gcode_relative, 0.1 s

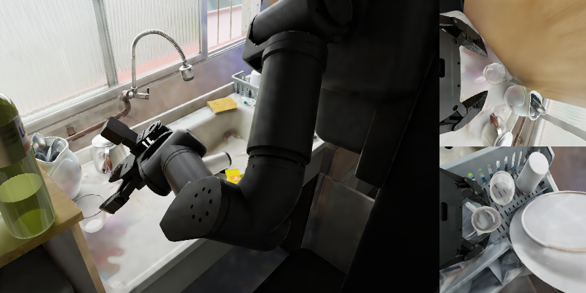R 392 -478 157, 27 -17 -95, -54 -84 0, 76. L 354 457 219, 50 53 -68, 73 -69 0, 95. Camera -278 683 817, 57 -58 -58, -71 -70 0

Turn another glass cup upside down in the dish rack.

T1 G91 G1 X0.0 Y0.0 Z0.0 A0.0 B0.0 C0.0 S35.3
